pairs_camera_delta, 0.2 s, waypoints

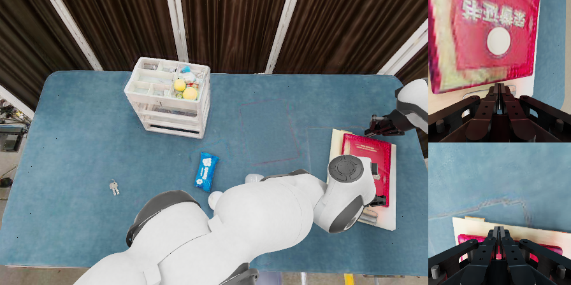R 532 -34 893, -30 31 90, 92 35 19, 1. L 462 189 810, 54 41 74, 81 -1 -59, 1. Camera 864, 0 -37 -93

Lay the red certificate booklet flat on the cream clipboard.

R: position x=-4 y=+13 z=+5 rotation rx=-1.9 ry=-1.2 rz=-0.1 grip=-1 | L: position x=+2 y=-14 z=+6 rotation rx=+1.4 ry=+0.8 rz=-0.8 grip=-1
